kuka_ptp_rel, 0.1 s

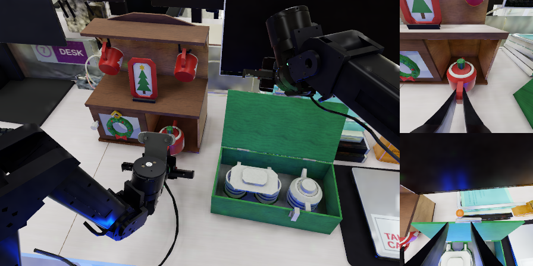R joints 28 109 109 -45 25 22, 485 -125 256, 76 -6 -65, -8 -100 0, 36. L joints -33 113 36 58 -29 -9, 419 136 59, 96 -3 -28, -3 -100 0, 11. Camera -17 -6 607, 68 8 -72, 12 -99 0

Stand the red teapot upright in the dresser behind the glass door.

R: GRIP(36.3)
L: PTP_REL {A1 0.26, A2 0.36, A3 0.68, A4 -0.29, A5 0.24, A6 0.08}
L: GRIP(0.1)
